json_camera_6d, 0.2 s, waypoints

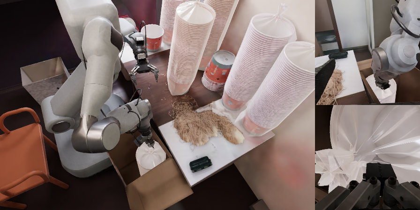R -26 268 1041, 24 82 52, -51 -35 79, 0. L -53 -102 911, 20 89 -40, -98 16 -14, 100. Camera 919, 2 -56 -83
{"right": {"position": [-0.026, 0.268, 1.041], "rotation": [-0.828, 0.454, -0.330, -0.507, -0.353, 0.787], "gripper": 0.000}, "left": {"position": [-0.053, -0.102, 0.911], "rotation": [0.054, -0.423, -0.904, -0.977, 0.163, -0.135], "gripper": 0.100}}

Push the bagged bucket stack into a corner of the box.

{"right": {"position": [-0.026, 0.269, 1.041], "rotation": [-0.829, 0.449, -0.335, -0.508, -0.352, 0.786], "gripper": 0.000}, "left": {"position": [-0.053, -0.102, 0.911], "rotation": [0.053, -0.424, -0.904, -0.977, 0.164, -0.134], "gripper": 0.100}}
